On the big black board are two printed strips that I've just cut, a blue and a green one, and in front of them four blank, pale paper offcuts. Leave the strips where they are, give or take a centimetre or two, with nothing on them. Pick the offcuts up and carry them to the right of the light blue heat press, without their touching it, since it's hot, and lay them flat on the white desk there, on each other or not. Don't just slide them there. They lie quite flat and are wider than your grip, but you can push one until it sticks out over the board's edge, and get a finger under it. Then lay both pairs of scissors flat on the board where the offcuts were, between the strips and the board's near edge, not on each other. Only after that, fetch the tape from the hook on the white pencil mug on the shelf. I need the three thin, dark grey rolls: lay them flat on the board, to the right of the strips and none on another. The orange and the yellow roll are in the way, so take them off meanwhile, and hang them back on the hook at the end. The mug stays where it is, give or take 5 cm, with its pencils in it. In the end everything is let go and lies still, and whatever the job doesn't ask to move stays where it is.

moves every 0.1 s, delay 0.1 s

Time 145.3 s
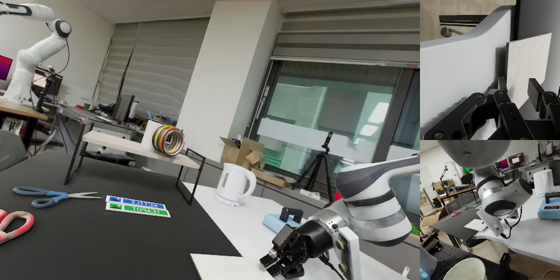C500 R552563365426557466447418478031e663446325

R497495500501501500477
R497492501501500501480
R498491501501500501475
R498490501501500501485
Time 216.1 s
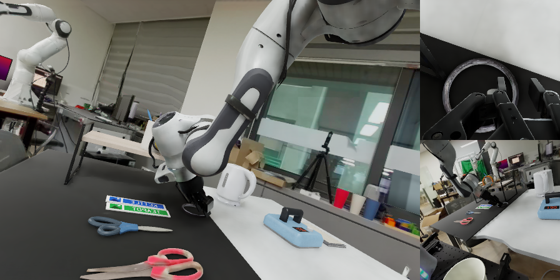C500 R514560420550571550570500429034e541427330

R489453495504505513500
R484460491505507518500
R480471488506509523500
R478479487507510525500
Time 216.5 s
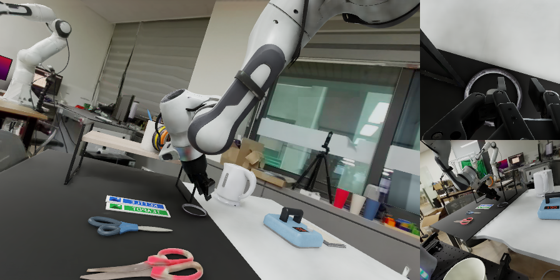C500 R510546420544574550566511426034e545418326

R478483488507511526500
R477484489507511527500
R477483490508511527500
R478481492508511527500
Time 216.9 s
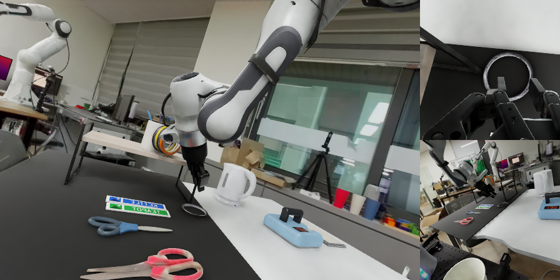C500 R503540416530580552553531421034e550412323

R478479493508510526500
R478478493509510526500
R477478493509510526500
R477479492509510526500
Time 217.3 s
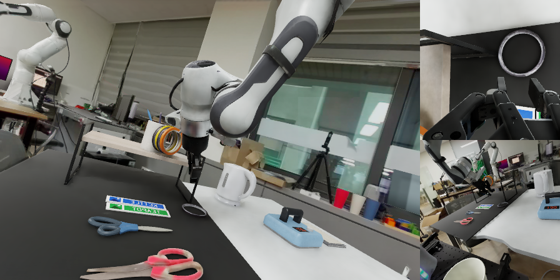C500 R495534414514582555534548419034e554407320

R476479492508510525500
R476479492508510525500
R476479492508510525500
R476479493508510526500
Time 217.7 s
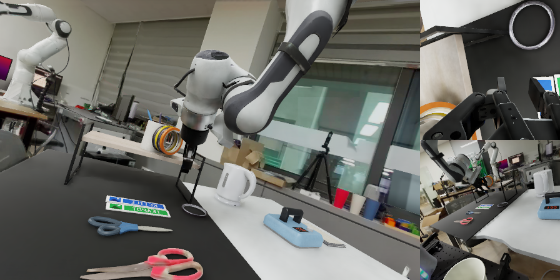C500 R488528412499579561511561421034e555404316

R476479493508510526500
R476479493507510526500
R476479493507509526500
R474478495507509526500
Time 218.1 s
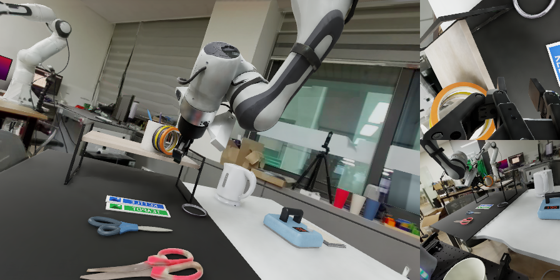C500 R481521409486572568486566426034e555402312

R473478496508509526500
R472477498508509525500
R476479501508508521500
R478482502507507518500
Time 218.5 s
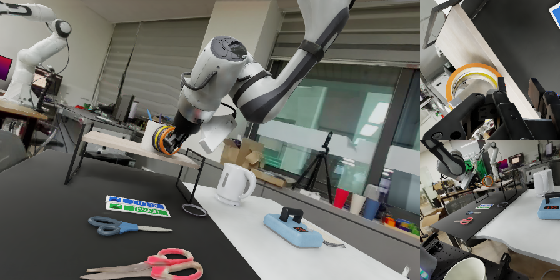C500 R475516405475563573463564433034e556400309

R484488504505504512500
R489492505504502507500
R492495506503500503500
R493496506503500502500
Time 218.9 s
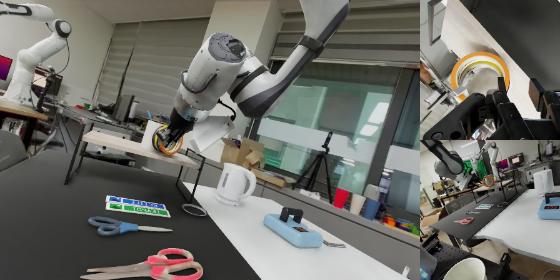C500 R472513405473558576452561437034e556400308

R493496506503499502500
R493496506503499501500
R494497505
R496500504
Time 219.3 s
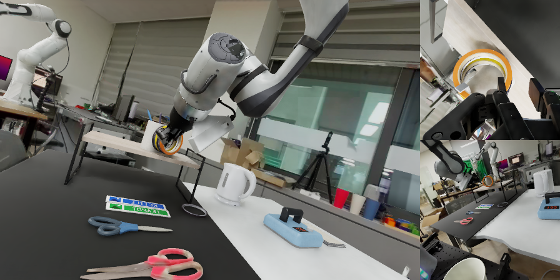C500 R471512405472557577452561438034e556400308

R498502503
R499503503
R500504502
R500504502
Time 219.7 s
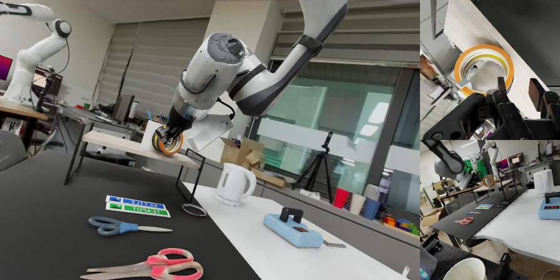C500 R470511406471556578452562438034e556400308

R499504501
R499503500
hold
hold
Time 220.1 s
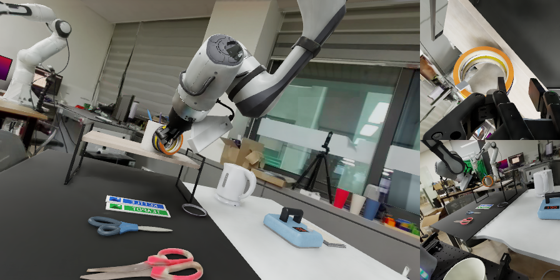C500 R470512406472556578452562438034e555400308

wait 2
R499502505
R497506510500499501500
R495511517500498501500
R493515520499497500500
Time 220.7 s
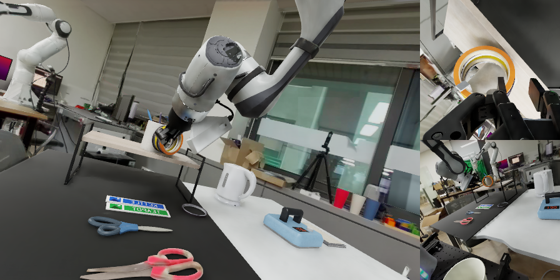C500 R470512408471555578452562438034e554401309

R493514517498497500500
R492514515
R492512512
R491510510
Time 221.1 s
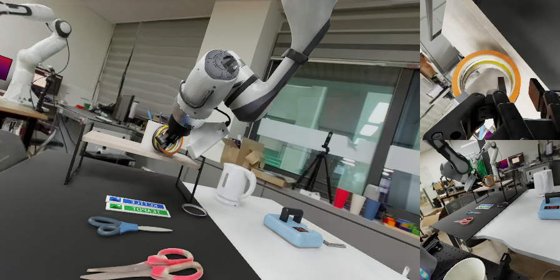C500 R469516413470555578453562438034e551405312

R492509509
R494506505
R495506505
R495506505
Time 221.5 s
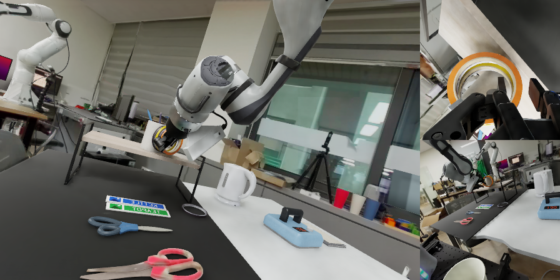C500 R468518416470555578453562438034e549407315

R495506506
R495506506
R496505504
R496504502
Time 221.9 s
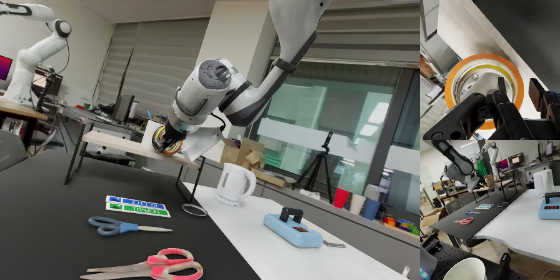C500 R467519418470555578453562438034e548409316

R497502500
R498501499
R498501498
R499501498
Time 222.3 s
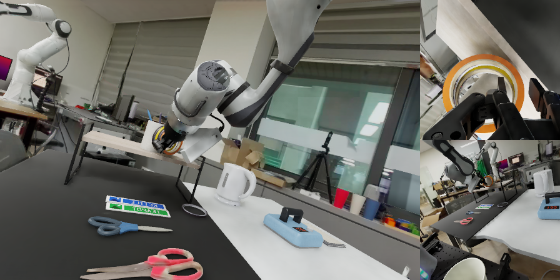C500 R466520419470555578453562437034e547410316

R499500499499499500466
R499500499500499500466
R500500500500500500469
R500500499500500500479
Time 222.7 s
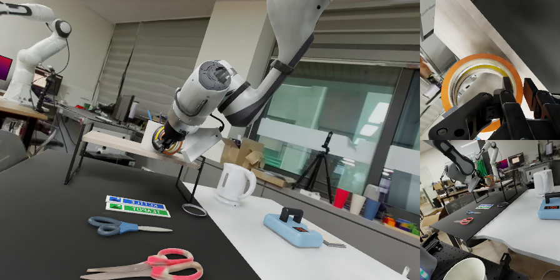C500 R466520418469556577453562437017e547410317

R500500500500500500488
R500500500500500500489
R500500500500500500489
R500500500500500500489
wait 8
R500494500
R500488500
R500482500
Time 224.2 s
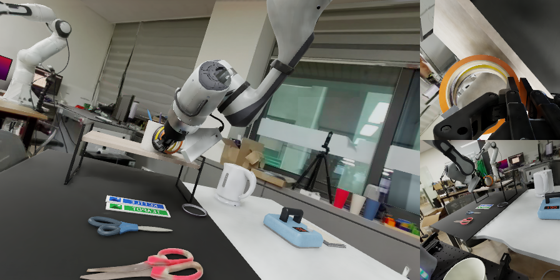C500 R466520418469556577454562436011e548410316

R502478500
R513479492
R524483484
R537487475
